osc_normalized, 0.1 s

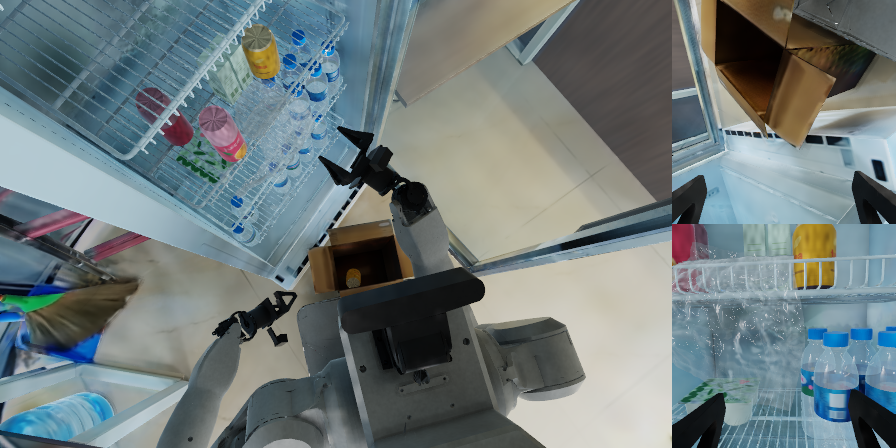R 492 11 969, 67 68 31, 72 -70 -3, 75. L 208 235 530, 23 -70 -67, -22 64 -74, 89. Camera 169 86 1746, 19 -5 -98, -25 -97 0

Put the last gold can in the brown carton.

[0.068, 0.000, 0.167, 0.030, -0.027, 0.021, -0.68, 0.000, 0.000, 0.000, 0.000, 0.000, 0.000, -0.97]
